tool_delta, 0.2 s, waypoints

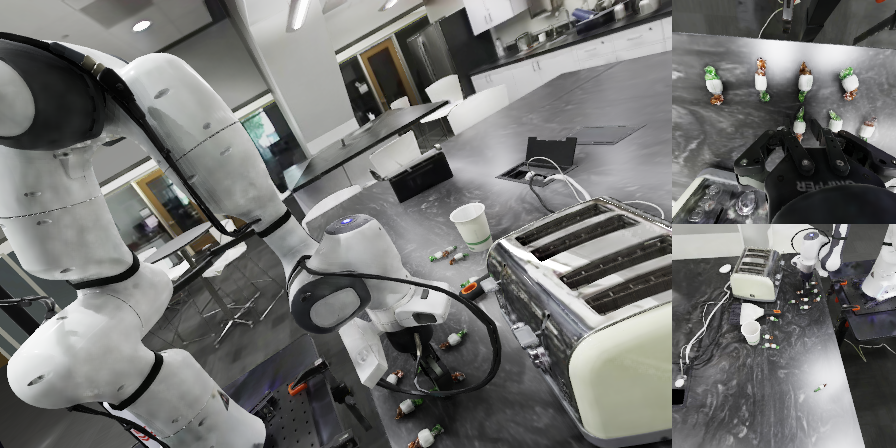R -61 496 436, 0 100 0, -26 0 96, 42. Camera 512, -17 31 93, 88 47 0

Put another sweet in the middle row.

R500507467500500500501
